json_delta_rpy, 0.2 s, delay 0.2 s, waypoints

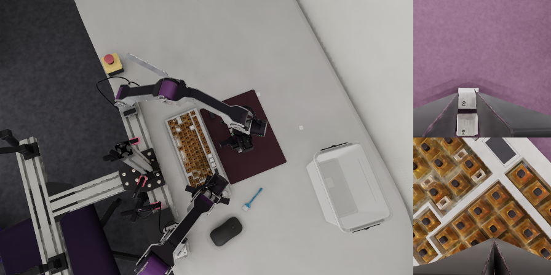R 188 -161 34, 17 21 -96, 77 -64 0, 0. L 371 -48 22, -1 -34 -94, -100 -1 2, 14. Camera 149 -227 1201, 9 22 -97, 93 -36 0

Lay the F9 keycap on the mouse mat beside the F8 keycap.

{"right": {"position": {"x": 0.0, "y": 0.0, "z": -2.0}, "rotation": {"roll": -0.7, "pitch": 0.5, "yaw": 0.2}}, "left": {"position": {"x": 1.8, "y": 0.2, "z": 1.2}, "rotation": {"roll": -0.3, "pitch": -0.4, "yaw": 0.0}, "grip": 0.00}}
